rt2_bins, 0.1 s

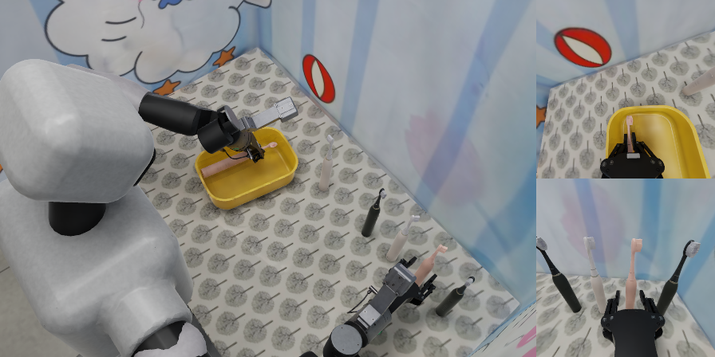R 513 -281 91, 98 9 -20, 9 -100 0, 46. L 447 211 41, 48 14 -87, -19 -95 -25, 10. Camera 12 -403 1118, 32 42 -85, 80 -60 0

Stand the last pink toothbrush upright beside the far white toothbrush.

0 119 129 130 129 129 129 87 128 126 139 128 128 128 255
